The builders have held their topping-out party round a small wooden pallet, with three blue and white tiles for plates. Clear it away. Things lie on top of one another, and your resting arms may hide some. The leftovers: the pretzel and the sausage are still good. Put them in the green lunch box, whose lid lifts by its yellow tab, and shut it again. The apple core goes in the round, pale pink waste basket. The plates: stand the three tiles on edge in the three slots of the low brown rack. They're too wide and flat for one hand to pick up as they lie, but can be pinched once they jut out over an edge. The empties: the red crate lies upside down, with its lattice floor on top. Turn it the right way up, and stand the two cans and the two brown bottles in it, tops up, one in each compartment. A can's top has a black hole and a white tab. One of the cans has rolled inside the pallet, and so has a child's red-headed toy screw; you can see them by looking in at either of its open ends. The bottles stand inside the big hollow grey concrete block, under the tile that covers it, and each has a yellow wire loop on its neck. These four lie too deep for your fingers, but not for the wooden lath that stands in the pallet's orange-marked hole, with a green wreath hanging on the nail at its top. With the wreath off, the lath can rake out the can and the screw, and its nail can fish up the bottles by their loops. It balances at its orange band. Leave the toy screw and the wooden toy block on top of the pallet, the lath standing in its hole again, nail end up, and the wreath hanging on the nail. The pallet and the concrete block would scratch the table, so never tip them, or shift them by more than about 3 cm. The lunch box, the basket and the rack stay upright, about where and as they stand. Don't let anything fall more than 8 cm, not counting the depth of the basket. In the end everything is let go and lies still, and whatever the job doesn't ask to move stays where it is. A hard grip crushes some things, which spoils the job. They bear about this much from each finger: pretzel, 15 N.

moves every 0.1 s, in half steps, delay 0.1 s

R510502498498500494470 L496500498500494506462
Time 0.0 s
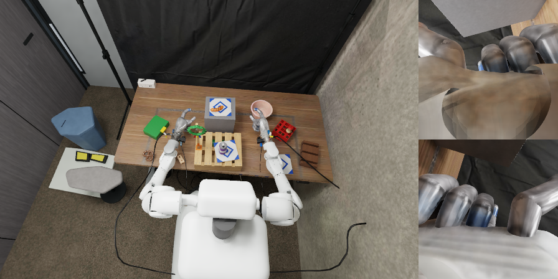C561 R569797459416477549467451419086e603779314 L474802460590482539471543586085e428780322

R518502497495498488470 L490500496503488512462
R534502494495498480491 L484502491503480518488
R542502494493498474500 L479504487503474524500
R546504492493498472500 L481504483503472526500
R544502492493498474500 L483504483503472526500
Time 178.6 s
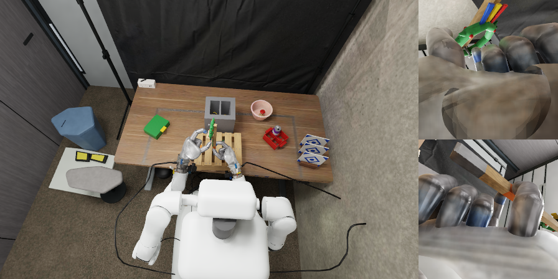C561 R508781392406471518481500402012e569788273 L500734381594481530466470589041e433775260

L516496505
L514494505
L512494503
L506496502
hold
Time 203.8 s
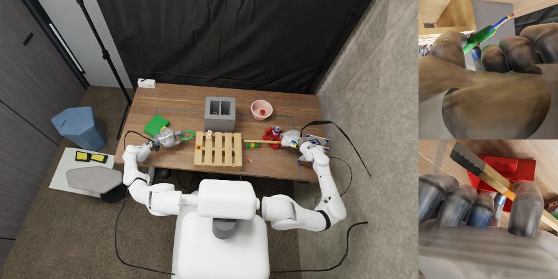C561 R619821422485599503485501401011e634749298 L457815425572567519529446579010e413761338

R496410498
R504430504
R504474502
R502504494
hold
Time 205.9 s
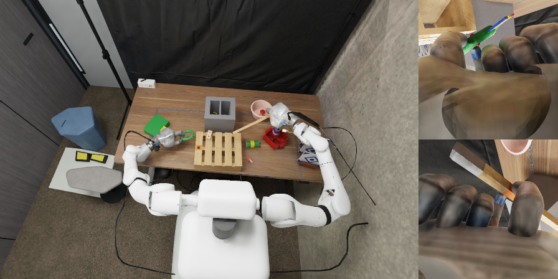C561 R586765440502584554543548424011e635744306 L457815425572567519529446579010e413761338

R411432524529478479491
R411432524529480479491
R411430522529480479491
R409430522527478479491
R411430522527478479491
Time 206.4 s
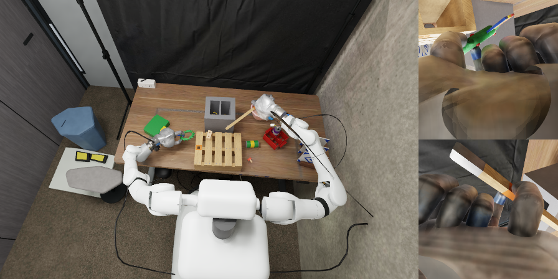C561 R566749446507567574565553446011e633743317 L457815425572567519529446579010e413761338

R411430522529478479491
R411436520527480477491
R411442520525480475491
R417450520523480475491
R425460518519482475491
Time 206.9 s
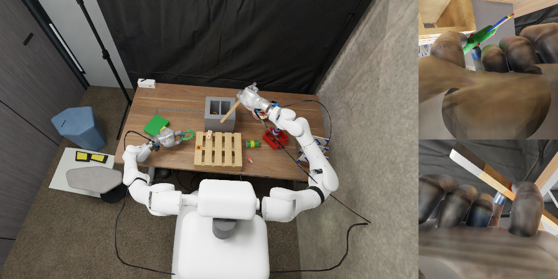C561 R546735452505547588584546471011e628741332 L457815425572567519529446579010e413761338

R451476512511488481491
R449478514511488479491
R443480521515488471491
R454484510509490482491
R458486508507492484491
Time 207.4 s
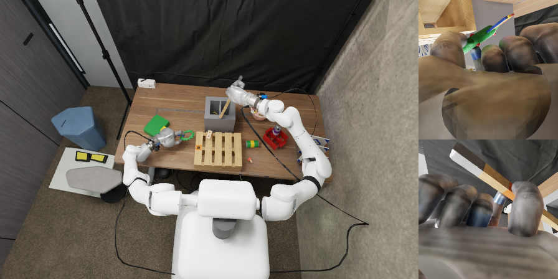C561 R533730455504536593594531484011e622736345 L457815425572567519529446579010e413761338

R463492516509492478491
R454488510509490480491
R474492507505494488491
R478494507504496490491
R480496509503496488491
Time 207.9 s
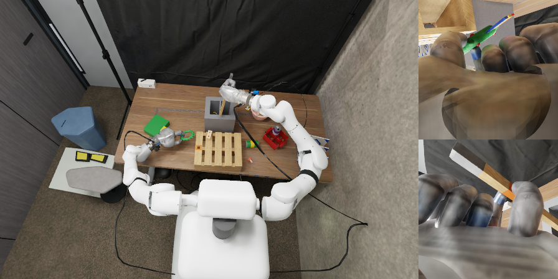C561 R526729458504530595598517490011e618731352 L457815425572567519529446579010e413761338

R476492505506496490492
R482494505506496492492
R484496505504496492492
R484496505502496492492
R486494507504498492492
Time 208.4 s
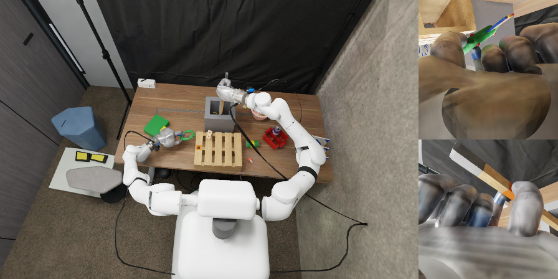C561 R521728459503526596599510495011e615729355 L457815425572567519529446579010e413761338

R488496507504498494492
R492498504
R496498502
hold
hold
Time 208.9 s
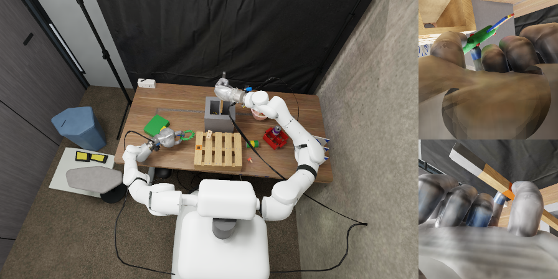C561 R520727460503525597600507495011e614728356 L457815425572567519529446579010e413761338

hold
R520502505500506500492
R541506510500512500492
R538536506500512500492
R524562499500508500492
R510554494
R504556492
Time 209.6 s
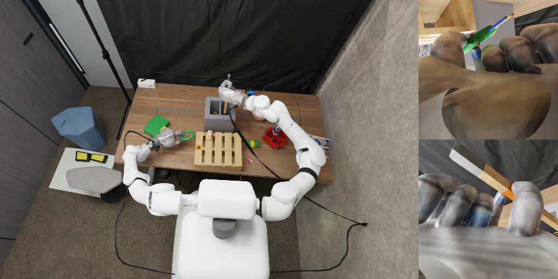C561 R526736460510525596599507488011e617732352 L457815425572567519529446579010e413761338

R500560492
R500554490
R498548490
R500544494
R500556494
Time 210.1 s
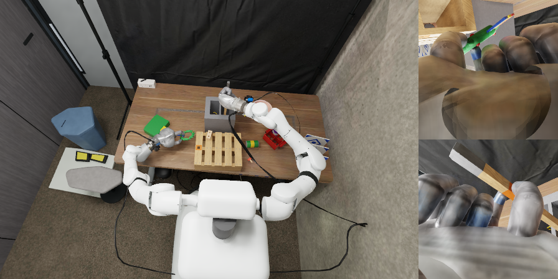C561 R526746459510524597599507488011e618737349 L457815425572567519529446579010e413761338

R500556496
R498542498
R500534498
R502518506
R505510512
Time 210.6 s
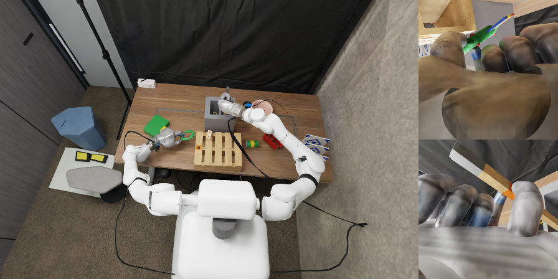C561 R526755459510525596599507488011e618741347 L457815425572567519529446579010e413761338

R505502524
R503498530
R503498526
R503498520
R500490510
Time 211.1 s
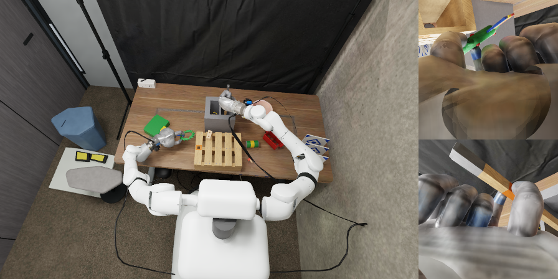C561 R527756465510525596599507488011e616740349 L457815425572567519529446579010e413761338

R500482504
R498460500
R498440498
R498408500
R498390502
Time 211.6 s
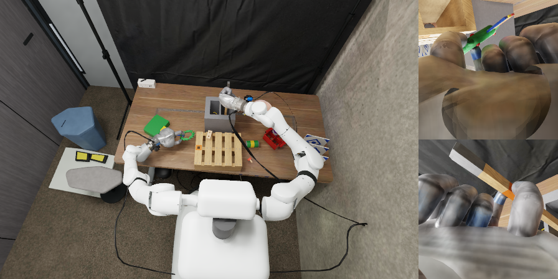C561 R527747464510527596599506488011e616735352 L457815425572567519529446579010e413761338

R498378504e497440526
R500380506e495436524
R504384508
R502388504
R502384504
